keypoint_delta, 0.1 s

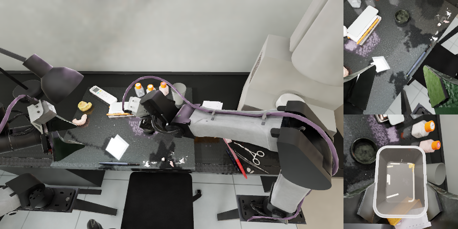R -61 519 375, -41 60 69, 34 -60 72, 74. L -324 451 242, 72 47 52, 58 0 -81, 86. Camera 645, -2 82 57, 100 3 0

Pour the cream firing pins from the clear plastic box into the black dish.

R467511489581510537536494504 L500500500503500496497500504
